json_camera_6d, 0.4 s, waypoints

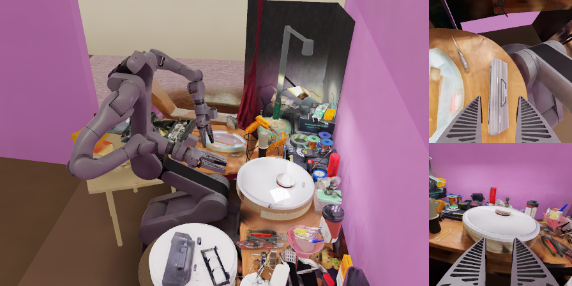R 38 109 1710, 94 34 7, -9 44 -89, 54. L -36 2 2217, 20 95 26, -50 32 -81, 74. Camera 1370, 0 -83 -56
{"right": {"position": [0.038, 0.109, 1.710], "rotation": [0.336, -0.832, -0.442, -0.089, 0.439, -0.894], "gripper": 0.054}, "left": {"position": [-0.036, 0.002, 2.217], "rotation": [0.845, -0.030, -0.533, -0.497, 0.321, -0.806], "gripper": 0.074}}

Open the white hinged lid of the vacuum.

{"right": {"position": [0.070, 0.108, 1.734], "rotation": [0.128, -0.800, -0.587, -0.220, 0.554, -0.803], "gripper": 0.054}, "left": {"position": [-0.031, 0.001, 2.216], "rotation": [0.843, -0.035, -0.536, -0.499, 0.321, -0.805], "gripper": 0.074}}
